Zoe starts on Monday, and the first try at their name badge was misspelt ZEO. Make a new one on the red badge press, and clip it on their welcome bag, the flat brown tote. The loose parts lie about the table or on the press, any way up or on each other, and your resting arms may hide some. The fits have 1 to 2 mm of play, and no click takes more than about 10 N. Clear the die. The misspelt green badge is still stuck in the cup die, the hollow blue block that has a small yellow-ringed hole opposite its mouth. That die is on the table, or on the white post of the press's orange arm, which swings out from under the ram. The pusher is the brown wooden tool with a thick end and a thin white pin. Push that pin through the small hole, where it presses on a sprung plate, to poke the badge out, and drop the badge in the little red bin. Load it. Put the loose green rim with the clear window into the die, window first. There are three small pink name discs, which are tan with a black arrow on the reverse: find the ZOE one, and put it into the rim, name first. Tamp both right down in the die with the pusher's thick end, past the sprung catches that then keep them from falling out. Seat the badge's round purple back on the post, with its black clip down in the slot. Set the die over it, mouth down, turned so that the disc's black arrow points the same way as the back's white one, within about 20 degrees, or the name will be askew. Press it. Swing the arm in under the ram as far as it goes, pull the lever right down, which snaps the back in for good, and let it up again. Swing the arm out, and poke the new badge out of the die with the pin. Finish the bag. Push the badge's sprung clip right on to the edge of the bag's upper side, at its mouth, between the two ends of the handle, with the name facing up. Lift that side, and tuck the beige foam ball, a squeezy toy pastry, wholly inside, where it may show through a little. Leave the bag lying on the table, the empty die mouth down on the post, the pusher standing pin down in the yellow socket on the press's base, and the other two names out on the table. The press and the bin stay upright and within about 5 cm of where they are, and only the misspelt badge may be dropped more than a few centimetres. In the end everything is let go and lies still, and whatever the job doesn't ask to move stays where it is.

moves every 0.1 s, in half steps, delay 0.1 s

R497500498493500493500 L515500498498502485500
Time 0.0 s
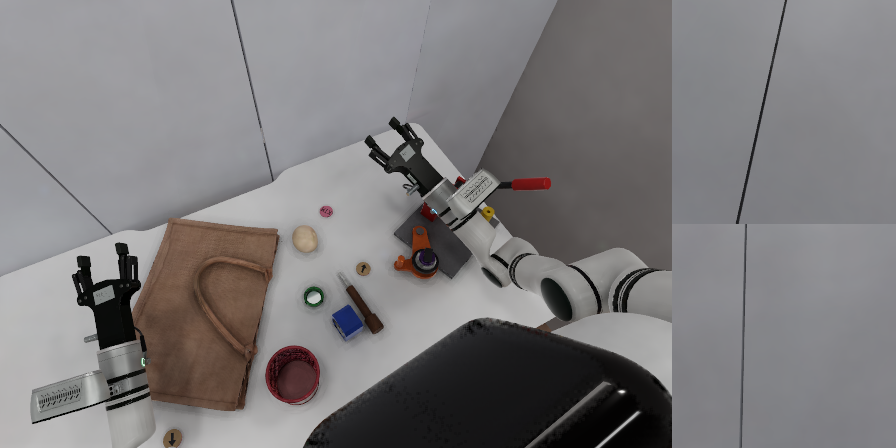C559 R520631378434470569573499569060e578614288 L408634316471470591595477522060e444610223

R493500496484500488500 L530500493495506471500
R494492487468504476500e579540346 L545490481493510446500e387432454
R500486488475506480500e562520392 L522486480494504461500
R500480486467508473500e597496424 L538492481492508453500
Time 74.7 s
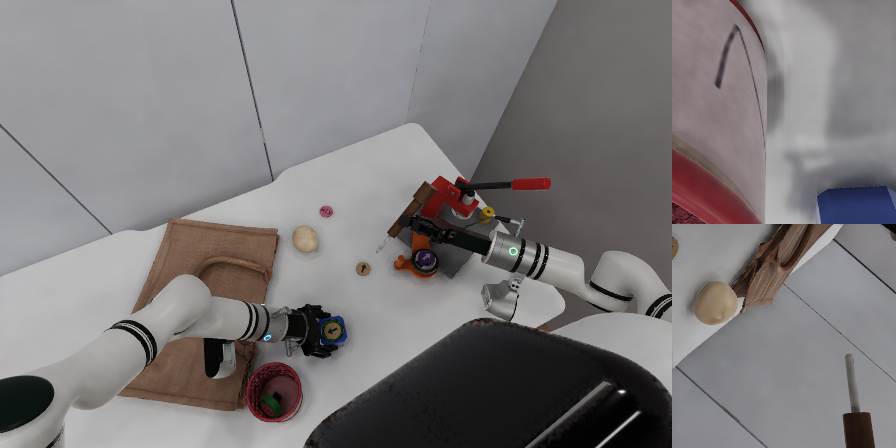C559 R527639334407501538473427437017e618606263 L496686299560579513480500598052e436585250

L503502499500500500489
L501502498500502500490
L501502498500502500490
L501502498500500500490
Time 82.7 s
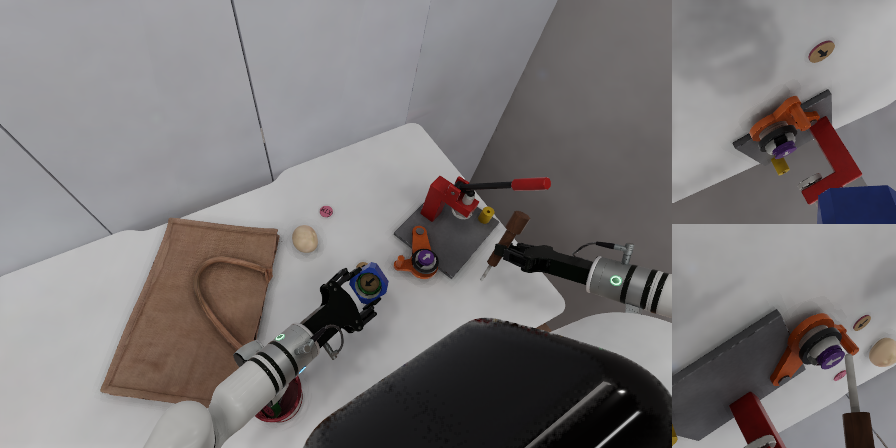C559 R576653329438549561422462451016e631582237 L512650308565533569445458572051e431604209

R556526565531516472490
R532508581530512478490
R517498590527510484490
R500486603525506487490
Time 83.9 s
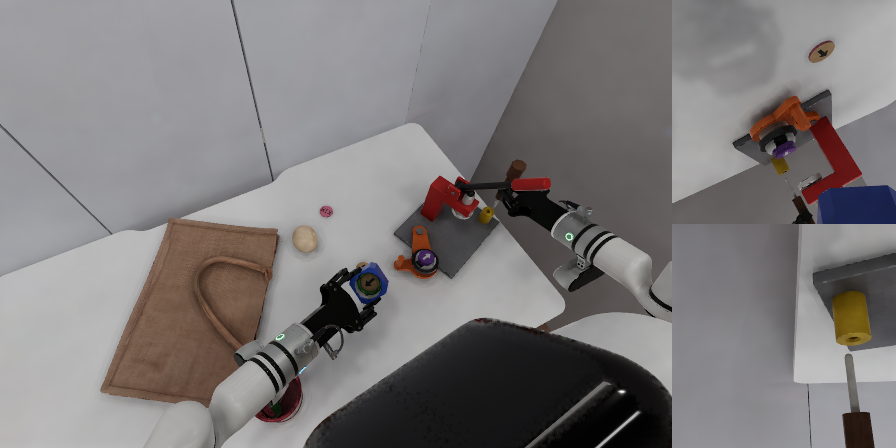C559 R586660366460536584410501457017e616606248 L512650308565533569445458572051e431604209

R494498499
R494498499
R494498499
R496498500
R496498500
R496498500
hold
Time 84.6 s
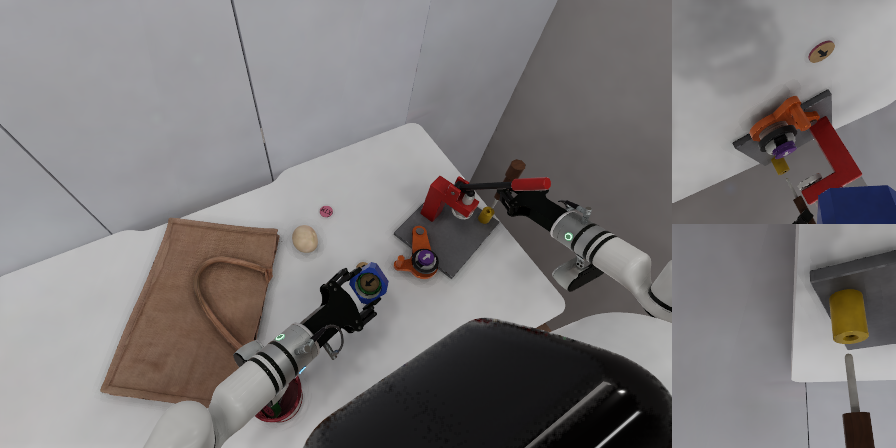C559 R585659366459536584410501456017e616606248 L512650308565533569445458572051e431604209

hold
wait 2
R500504500
R500506500
R500510500
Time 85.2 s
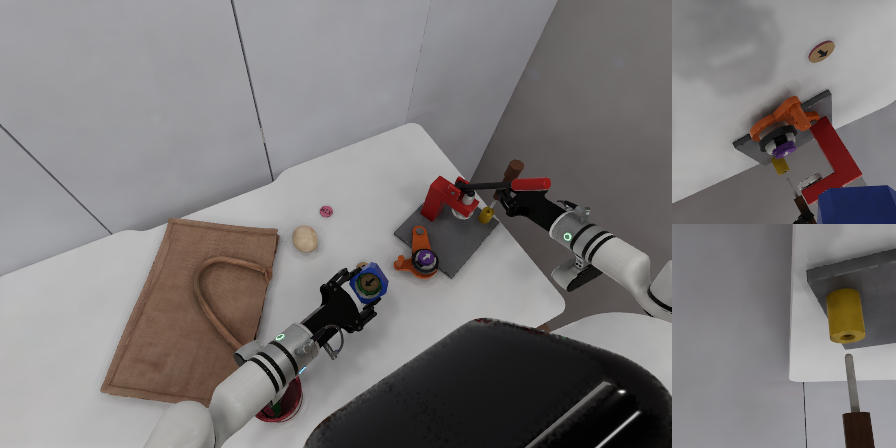C559 R584660366459536584410501456017e615606249 L512650308565533569445458572051e431604209

R500514500
R500512500
R500512500
R502512501
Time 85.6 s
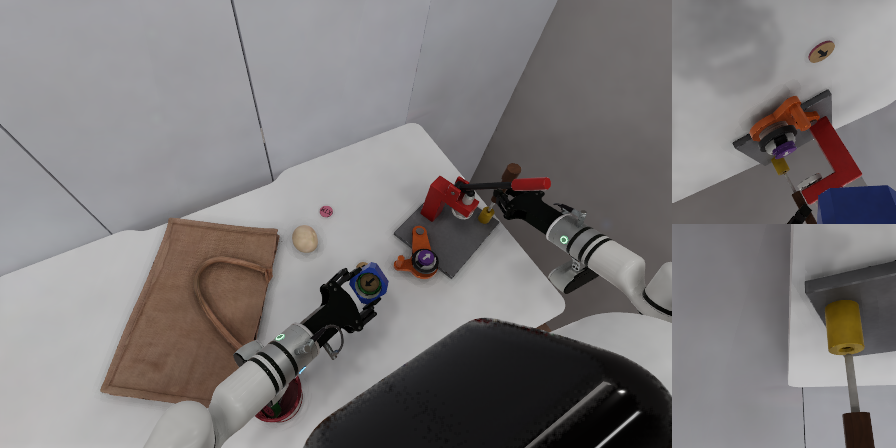C559 R584662366459536584410501455017e614608249 L512650308565533569445458572051e431604209

R502514501
R502514501
R502514501
R502516501
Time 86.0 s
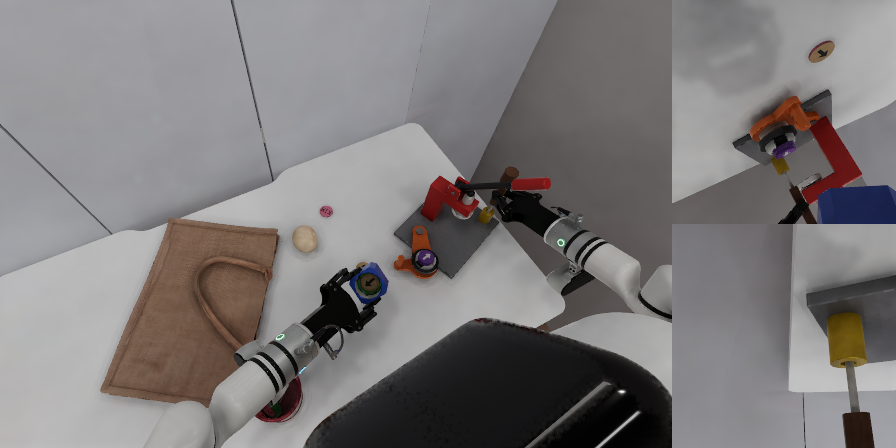C559 R584665366459536584410501455017e612609250 L512650308565533569445458572051e431604209

R502512501
R500512500
R499512502
R502512501
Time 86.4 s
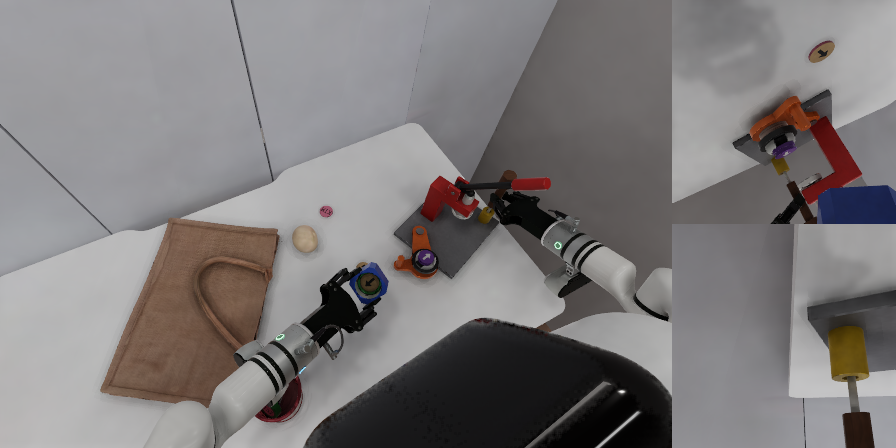C559 R584668366459536584410501456017e610610251 L512650308565533569445458572051e431604209

R500512500
R500514500
R500512500
R499506502
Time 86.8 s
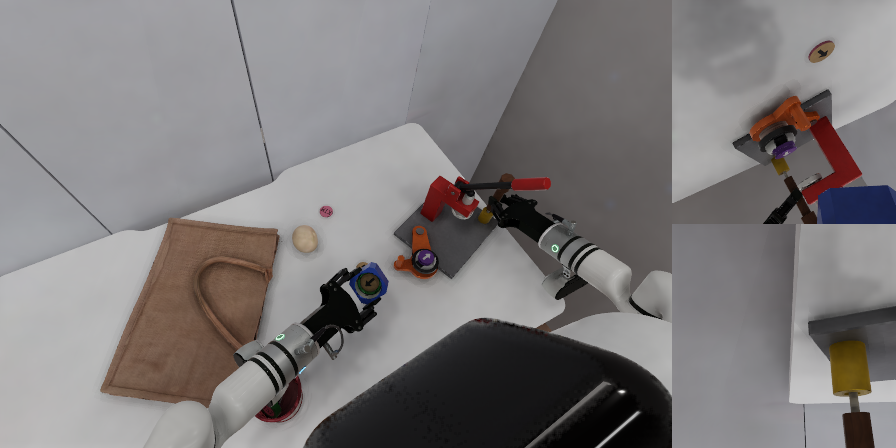C559 R584670366459536584410501456017e609611252 L512650308565533569445458572051e431604209

R499500502
R500498500
hold
R500498500500500500518 L499490497509504508490
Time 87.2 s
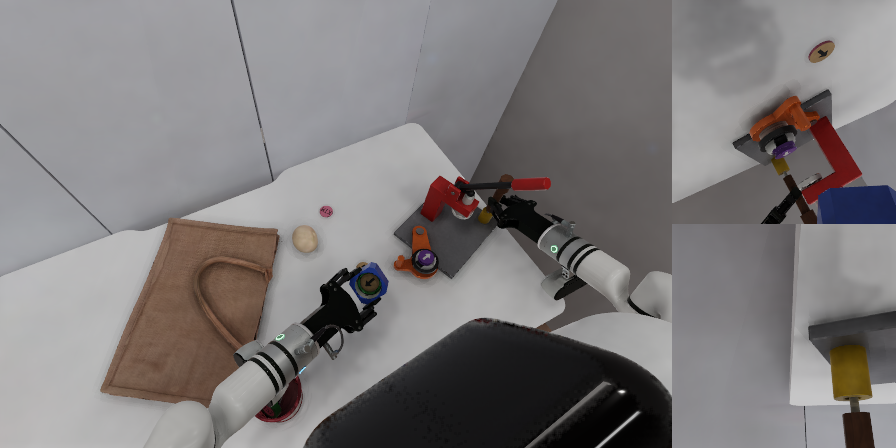C559 R584670366459536584410501456017e609611252 L512650308565533569445458572051e431604209

R500498500500500500518 L498480496518508516490
R502500501500500500514 L496464491538518530490
R504502500 L491450488552524542490
R512496484 L494446482554526545490
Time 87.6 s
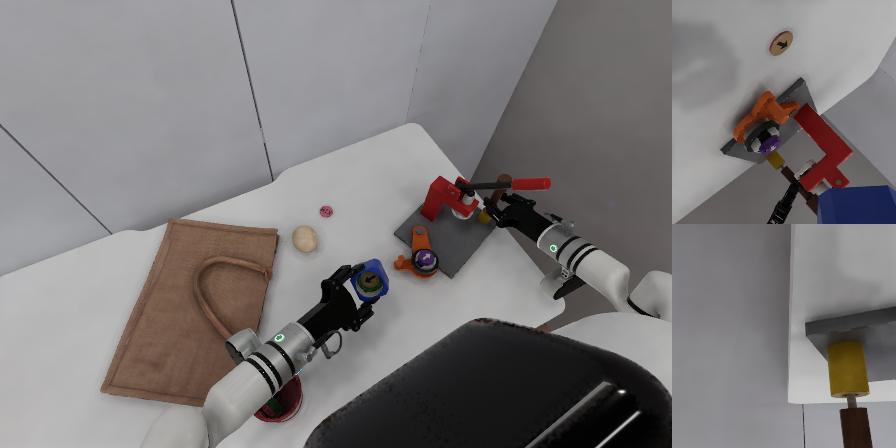C559 R584670365459536584410500456033e610610250 L512641307567528568470426560051e430603205

R518486467 L494446482556528546490
R506472445491494504500 L492446483558528547490
R488460432484488507500 L493448481556528546490
R461446434476478509506 L495454481556528546490
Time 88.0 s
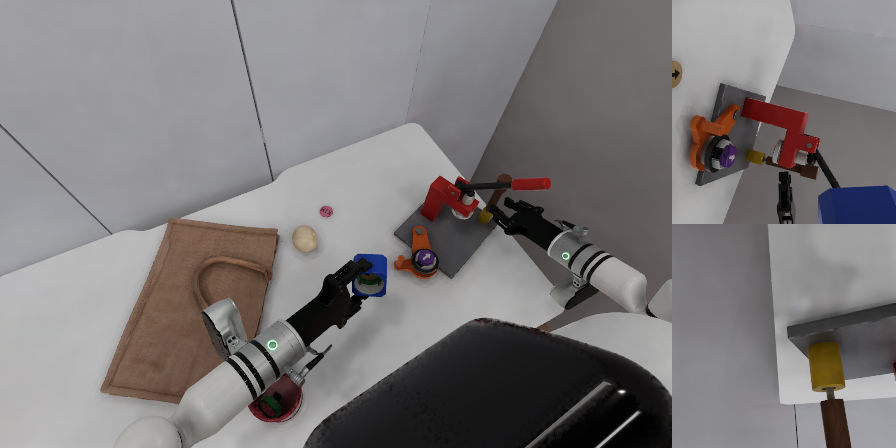C559 R582664354452541578413490451034e619602247 L510629304572524565511403523051e430602201

R437444435467472512506 L494458482556528546490
R425438439468466511507 L497466482554528545490
R426440440468464511500 L497470482556528546490
R424440441467466512506 L497478482557528545490
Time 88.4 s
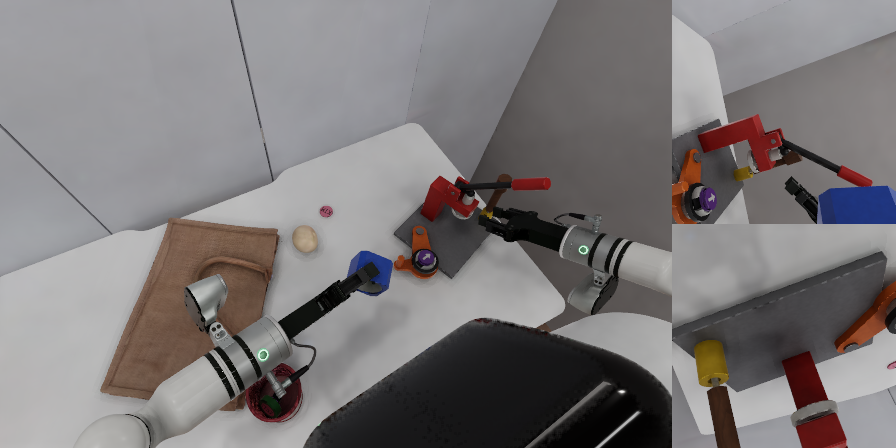C559 R567652341432551553427465440042e633585252 L509622300577523560544414476051e429602200

R419438441465466514500 L494484482557528545490
R419438438467466515506 L496492483554528545490
R420438439467466515500 L497498482556528546490
R420440439466466517506 L496504483556528546490
